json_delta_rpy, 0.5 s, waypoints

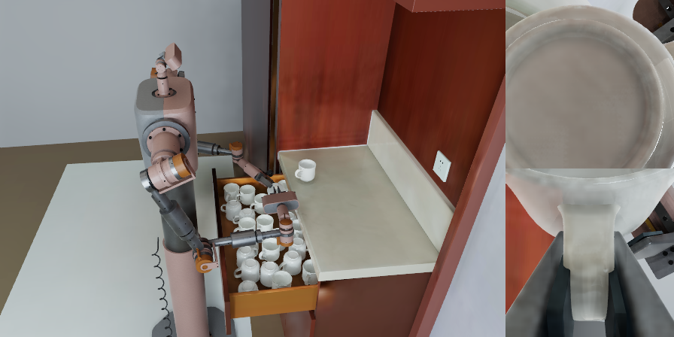R 434 -29 265, 6 98 -18, -99 4 -13, 9. L 437 29 229, 48 -88 -2, -59 -34 73, 78. Camera 111 -1554 1440, 12 82 -56, 99 -14 0

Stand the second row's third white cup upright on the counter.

{"right": {"position": {"x": 0.3, "y": -0.3, "z": 3.2}, "rotation": {"roll": -0.4, "pitch": 0.2, "yaw": 0.1}, "grip": 0.00}, "left": {"position": {"x": -7.0, "y": 13.1, "z": 2.1}, "rotation": {"roll": 0.5, "pitch": 0.0, "yaw": -0.6}}}
